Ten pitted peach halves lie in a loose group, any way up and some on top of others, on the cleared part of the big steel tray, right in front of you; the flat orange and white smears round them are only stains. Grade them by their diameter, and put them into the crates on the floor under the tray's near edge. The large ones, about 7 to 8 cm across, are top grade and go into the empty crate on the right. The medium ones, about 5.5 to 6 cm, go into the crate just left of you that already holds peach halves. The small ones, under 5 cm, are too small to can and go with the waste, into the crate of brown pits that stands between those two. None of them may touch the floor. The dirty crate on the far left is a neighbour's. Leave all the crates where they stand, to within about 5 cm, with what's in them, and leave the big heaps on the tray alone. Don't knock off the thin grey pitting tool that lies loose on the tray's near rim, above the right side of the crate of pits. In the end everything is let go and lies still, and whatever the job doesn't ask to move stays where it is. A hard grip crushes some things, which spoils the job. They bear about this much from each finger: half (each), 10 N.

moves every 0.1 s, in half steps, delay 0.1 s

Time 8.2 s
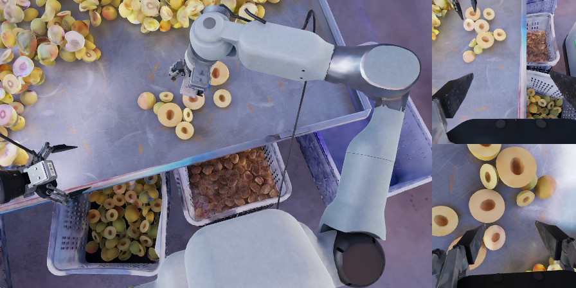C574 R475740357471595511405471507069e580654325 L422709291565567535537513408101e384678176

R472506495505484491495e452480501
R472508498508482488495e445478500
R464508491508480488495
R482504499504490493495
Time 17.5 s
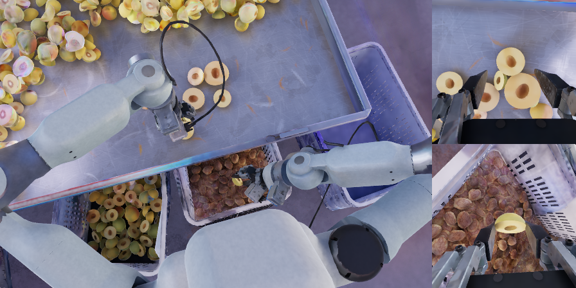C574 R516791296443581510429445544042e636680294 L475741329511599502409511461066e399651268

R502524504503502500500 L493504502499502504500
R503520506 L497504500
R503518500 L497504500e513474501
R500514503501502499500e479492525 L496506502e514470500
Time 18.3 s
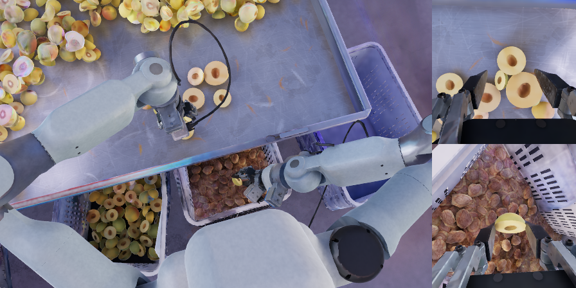C574 R517797298443581514431444545042e630679300 L476742329508600502407508463066e403644269

R500504497 L493504499e503488497
L493504499e503488497
Re493496507 L496502499
Re493496507
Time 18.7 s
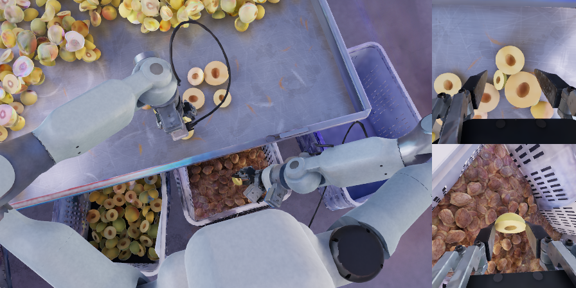C574 R517798298443581514431444545042e630679301 L475742330508600502407508463066e403643269

hold
hold
hold
hold
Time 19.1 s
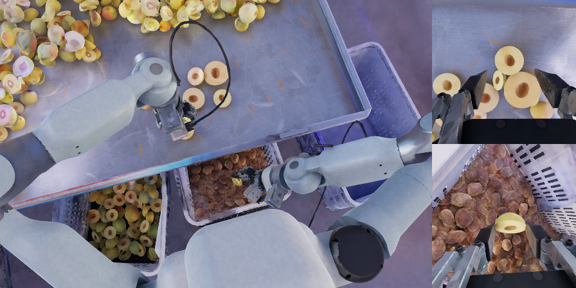C574 R517798298443581514430444545042e628679302 L474742329507600502407508463066e404643269

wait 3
R490526510 L501524501
R479552522 L504548504
R489542517 L503542497
R489542517e454510539 L503542497
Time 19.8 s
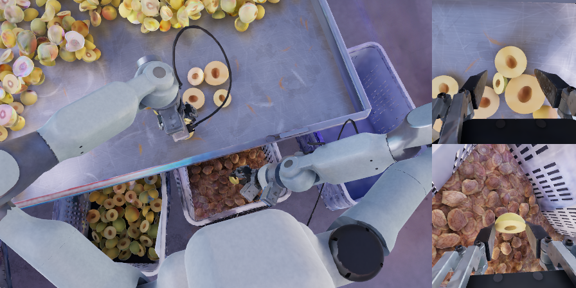C574 R514804300443581514430444545042e623682308 L475748330508600501407508463066e404645271

R481554523e439516550 L504550504
R491542519 L503540497
R496534513 L501528499500498500495
R489534509 L503526503501498499495
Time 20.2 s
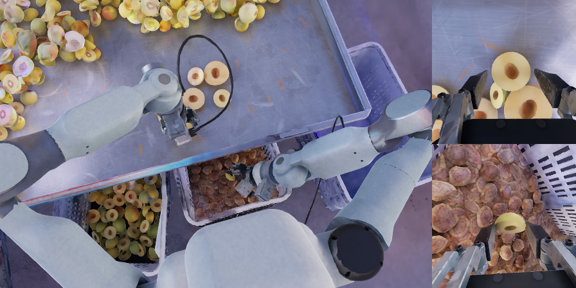C574 R512812304444581514430444545042e615684314 L476755331508600502408508463064e405649273

R489528509e457502528 L501528496500500500495
R494518506e460492528 L500520497499500501495
R500510503500498497514 L501508499499500501495
R503504500500498497513 L500504500500500500495
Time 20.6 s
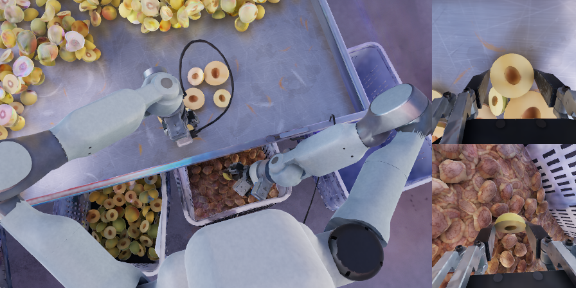C574 R510816306444581514430444545044e609685318 L476759330508600502407508463058e405650274

R500500500500500500509 L499502501500500500495
L499502499500500500495
L497502500500500500495
L497502500500500500495
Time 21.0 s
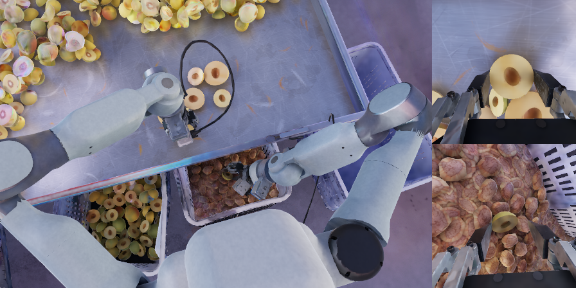C574 R510816306444581514430444545053e609684318 L476759330508600502407508463054e405650274

L497500500500500500495
R516458480 L499474499500500500508
R533414462 L500446500
R530390454499496501500 L503412506
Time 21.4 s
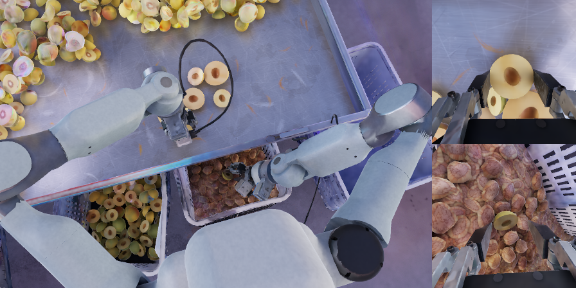C574 R514809302444582514430445545053e614680314 L475755329507600500408506462054e405648273

R523386456496494502500 L506394508
R508430474 L506428511
R498472493 L506470511
R499496499 L506494503
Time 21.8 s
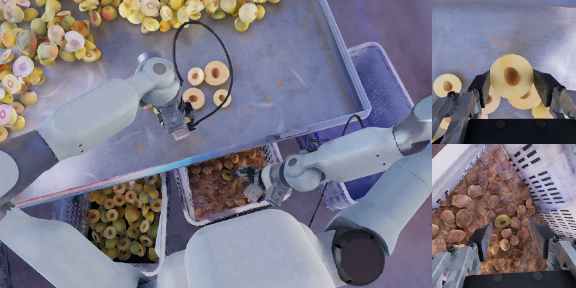C574 R517795297444582512429445544053e623670307 L475743330507600501407507463054e405643270

L506494503
L506494503
L504494501
L501496501
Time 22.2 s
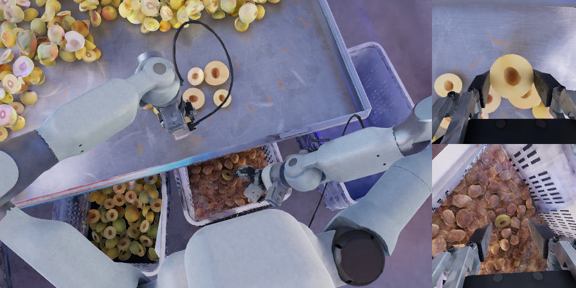C574 R517795297444582512429445544053e624669307 L476742330507600502407507463054e404643269

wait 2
R498488496500496500500 L491496486501494496500
R497474492501492499500 L481492474501488490500
R493460487503486497500 L469490457501484487500
R491450483501484499500 L463490446501482484500
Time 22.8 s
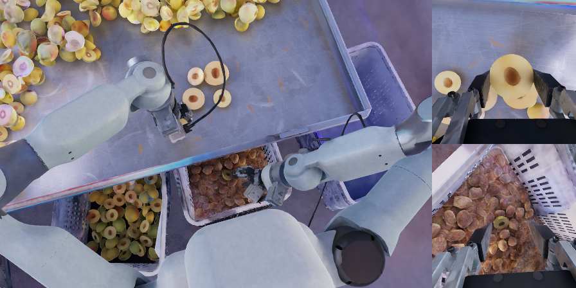C574 R516790295444583509426446540053e624666306 L473740326513599504411514456054e397644261

R490446485501482499500 L460492437502480483500
R491448486503482497500 L459496436502480483500
R490446488503482497500 L460496435500480483500
R490446485503482497500 L462496436500480483500
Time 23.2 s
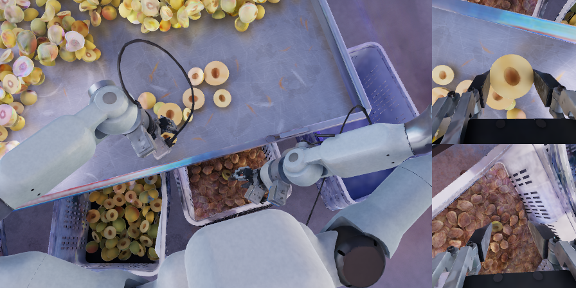C574 R515780291445584501420448530053e625659303 L464737315525596509421526444054e385650241

R487446488504482498500 L464498436498478482500
R487446485503482497500e507476484 L466500434498478482500
R488446486503482497500e507478484 L467502433498478482500
R487444488503482500500 L469504431497476480500
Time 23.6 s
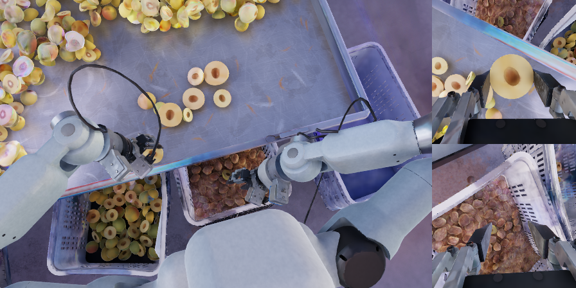C574 R513769287448585495416450518053e625652301 L457736303536592514435536433054e378661217

R487444490503482497500 L471506431495476479500
R487444493503484497500 L476508433495476479500
R484444499503484497526 L480514431494474478500
R484446499501486496526 L484516430492474479500
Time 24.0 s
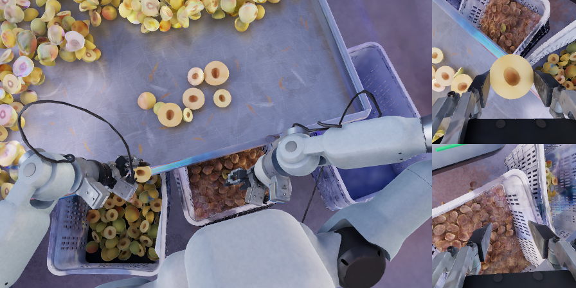C574 R512758284451586489413452508061e624646299 L450737290546586520455542421054e379678192

R483448512503490494519 L486524434491474480500
R481448520503492491506 L487530438491476483500
R478454532501498490500 L485542447490478488500
R476458543501504490500e462468514 L483550454490482493500
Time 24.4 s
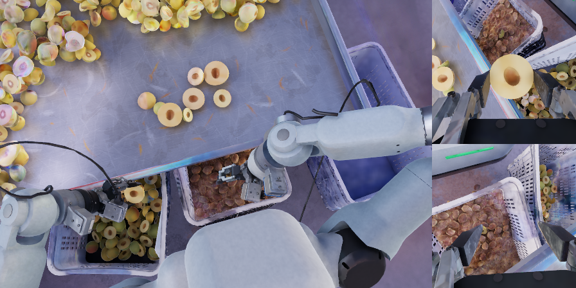C574 R509748286457589486410457504079e618638300 L446742278552582524475541412054e388692172

R477466550500510489500 L482558461490486499500e530496451
R476472552498512487500 L485562464489488500500e522478463
R479478557498514487500 L484564471489490506500
R477482561498518487500 L484566476489492509500
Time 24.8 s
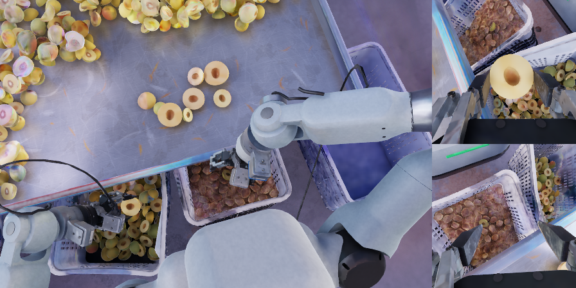C574 R505743294465593486407466512079e609632303 L441754272548585524483535408054e393693164

R477488561497520489500 L490568479487496507500
R479490560498518490500 L490570479487496507500
R482494560500518489500 L485572481489496509500
R480494558498520487500 L488572480489496509500e482470519
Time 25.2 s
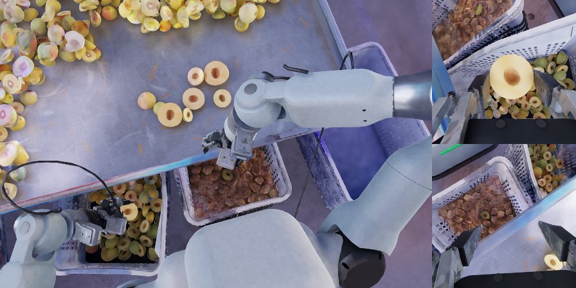C574 R501740305471595488406475524079e600629306 L437767269541589520484528405054e392690165

R480496558498518490500e460502522 L488572480488496510500e477470527
R479498560500518492500e465506522 L487574476488498510500
R479498557500518492500 L487574479488496510500
R479498557501516490500 L487574479488496510500
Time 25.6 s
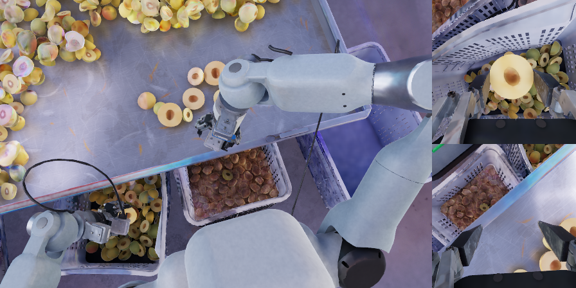C574 R497740316477597490409482536079e592628309 L433781267532593515485521403054e388685170

R480500558503516491500 L488572478488498510500
R479502557503514494500 L485574475488496510500
R479502557503514494500 L484574476488496510500
R480504558504514493500 L482574475488496510500
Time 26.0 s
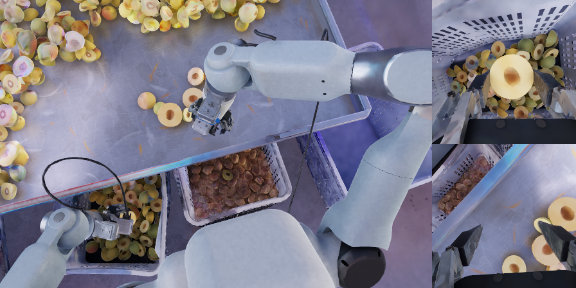C574 R493739327482598494412486545079e583627312 L429795265524596510487514402054e382681182

R482504557506512494500 L481574476489498512500
R482506557506512494500 L481574474488498513500
R482508557507510496500 L488574478489498509500
R480510556507510496500e472520518 L495576482493500504500
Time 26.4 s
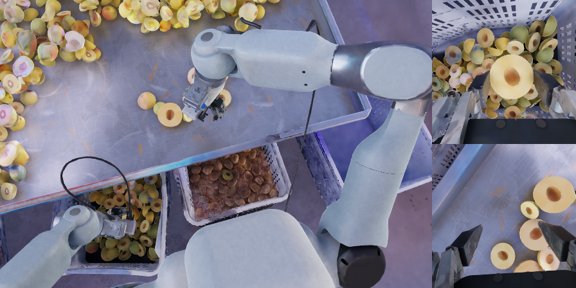C574 R489740338485599499414488550079e576628314 L426808264517598506488508401054e377677198

R483510553508508497500e476522519 L495572485
R480508542507506498500 L497562483
R485504533504506498500 L497550486
R492504520 L497530486
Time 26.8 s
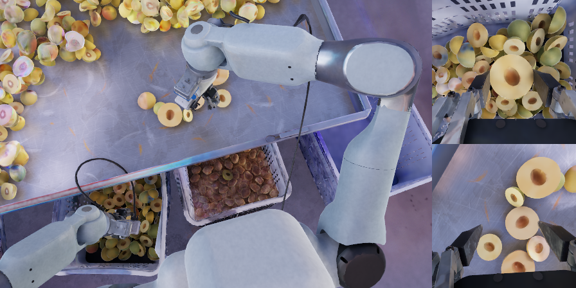C574 R485742346487599504416487553079e571631317 L426820263516599504488506401054e375677213

R496504518503502500500 L497524489
R495506520504502498500 L498526496
R495506520e497518511 L498526496
R496506516504502498500e500520511 L497520497
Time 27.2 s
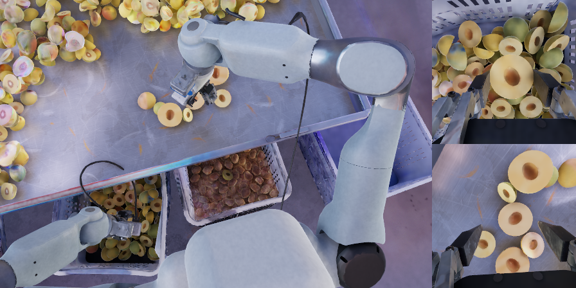C574 R484742350488599506417486554079e569632318 L426825262516599503488505401054e376678218

R495504511 L499516499
R495502511 L500514500e502496532
R496502513503504500500 L500514500e504494537
R496502510 L496516493
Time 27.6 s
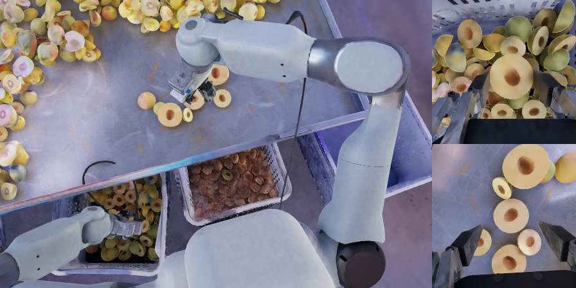C574 R484742352488599508418486555079e569634319 L426827264516599504488506401054e376679223

R497504509 L495514487
R499504507e503514508 L498510490
R499502504e504514507 L498506490
L498504493
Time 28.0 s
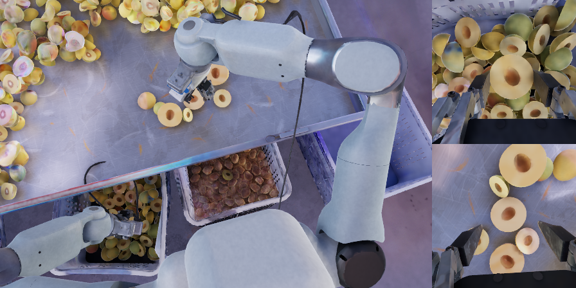C574 R483743352488599508418485555079e569635319 L426828263516599504488506401054e376679225

R502500504 L498502493
R502502504 L498502493
R503502503 L500502492
L500502494
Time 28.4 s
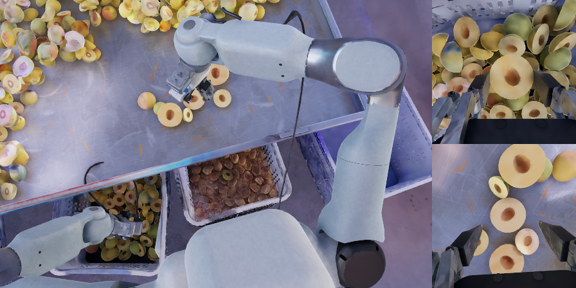C574 R483743352488599509418485555079e569636320 L426829263516599503488505401054e376679226

hold
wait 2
L500506500
L500510500
L500512500
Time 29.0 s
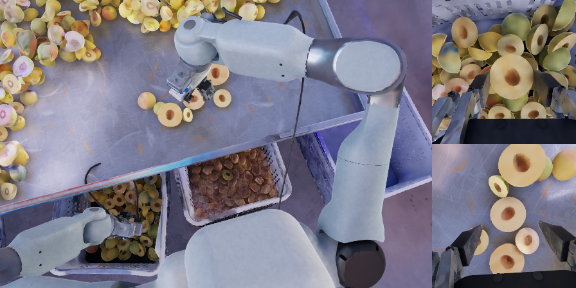C574 R483743353488599509418485555079e569636320 L426830262516599503488505401054e376679227

L500512503
L499512504e506498531
L499506507e505494532
Re506512506 L496508502
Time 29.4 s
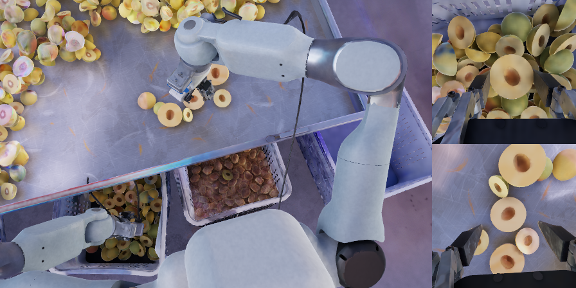C574 R483743353488599509418485555079e569636320 L426832263516599504488505401054e377680231

Re507514507 L497510500
L500512500
L501510501
L500510506e506500528
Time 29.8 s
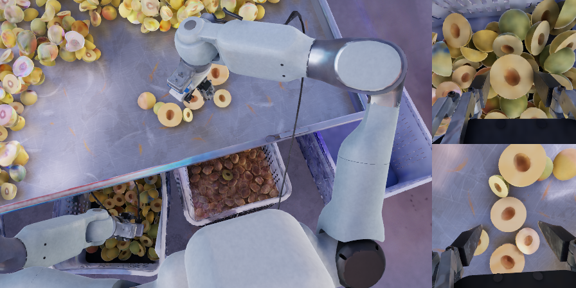C574 R483743353488599509418485555079e570637320 L426834261515599503488504401054e378680234

L500510508e508498532
L496510502
L497512497
L500512500
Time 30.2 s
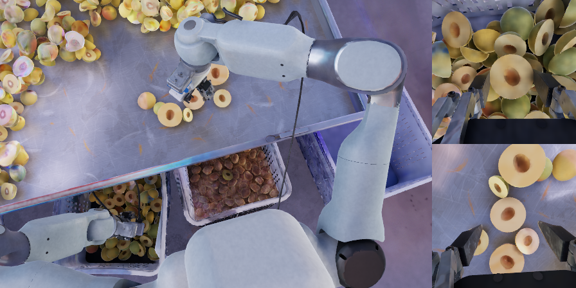C574 R483743352488599509418485555079e570637320 L426836262516599504488505401054e379681238

L500512500
L500500500
L500500500
hold
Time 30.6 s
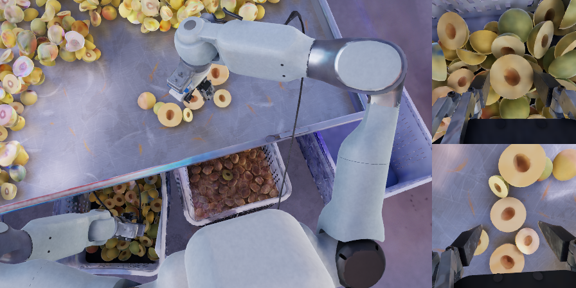C574 R483743353488599509418485555079e570638321 L426837262516599503488505401054e379682239

hold
R499526501 L500498503500500500514
R499550501 L500496503500500500513
R499566499 L500488500500500500509
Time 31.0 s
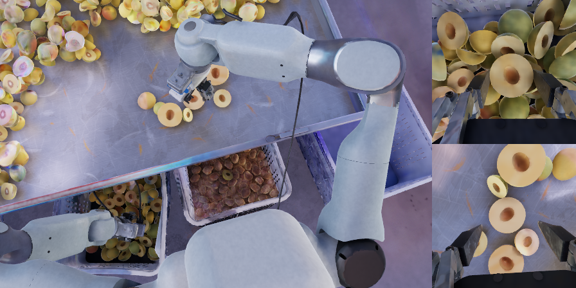C574 R483747353487599509418485555079e569640322 L426837262516599503488505401064e379681239

R496568499 L499480499e499478501
R497554500499500499495 L500458497e495462485
R499540501500500500495e498534514 L501440496
R497524503500500500495e503530511 L503436497
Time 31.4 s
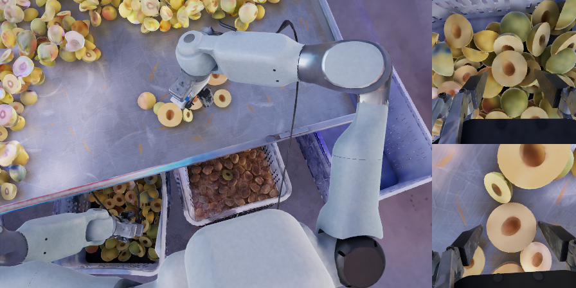C574 R482758354488599509418485555076e568645324 L426830262515599503488505401065e378676236

R496518499499500501495 L503442497
R496506502500500500495 L504466498
R499502501500500500495 L504488498
R499500501500500500495
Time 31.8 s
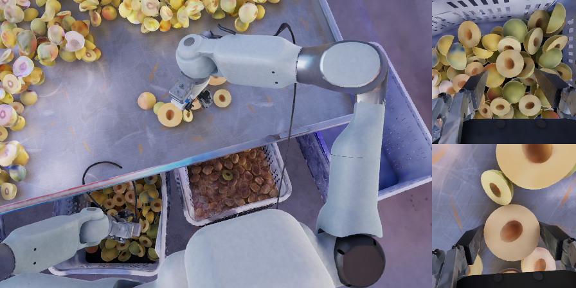C574 R482760353488599508418485555071e568648325 L426822262515599503488505401065e377671229

R499500501500500500495
R499500501500500500495
R499500499500500500495
R499500499500500500495
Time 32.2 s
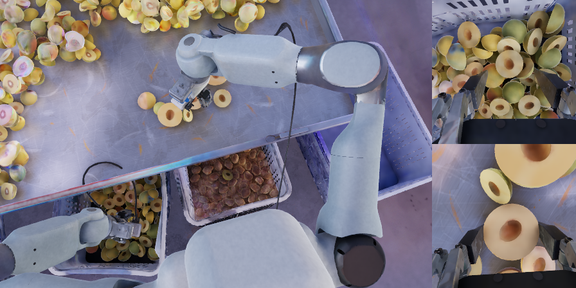C574 R482760354488599509418485555068e568648325 L426822261515599503488505401065e377670226

R499472499500500500508 L509452503503502494500
R499442499 L516406507507504490500
R496408504 L524394518512502487500e502482339
R496436504 L525428521512502487500e505494397
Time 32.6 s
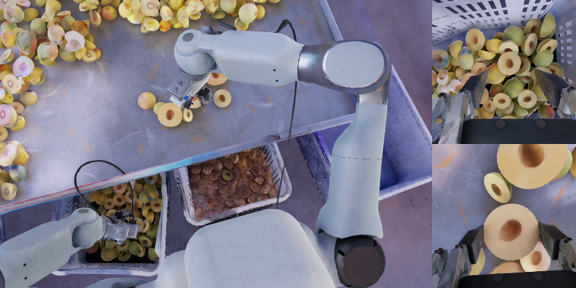C574 R482751352489599508418487555068e568644324 L428809261520598506486509401065e377665214

R497430506 L533422526514504483500
R501456501e511488494 L516446515508504491500
R496472507e510496498 L497478506
hold
